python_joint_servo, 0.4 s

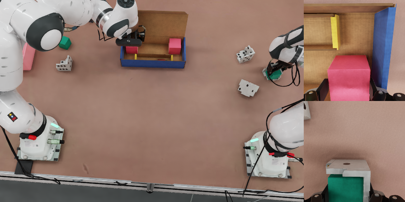R joints 13 7 -23 -155 11 161 -36, 392 -609 43, 0 0 -100, 29 -96 0, 59. L joints -42 29 3 -116 9 152 131, 505 148 59, 14 0 -99, -4 100 0, 67. Camera -302 3 1166, 39 1 -92, 7 -100 2
right.servo_j([0.221, 0.129, -0.396, -2.711, 0.187, 2.811, -0.627])
right.gripper.move(0.059)
left.servo_j([-0.741, 0.512, 0.060, -2.033, 0.153, 2.647, 2.294])
left.gripper.move(0.067)

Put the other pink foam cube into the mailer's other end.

right.servo_j([0.219, 0.129, -0.393, -2.711, 0.191, 2.811, -0.630])
right.gripper.move(0.080)
left.servo_j([-0.786, 0.346, 0.076, -2.127, 0.129, 2.565, 2.100])
left.gripper.move(0.068)
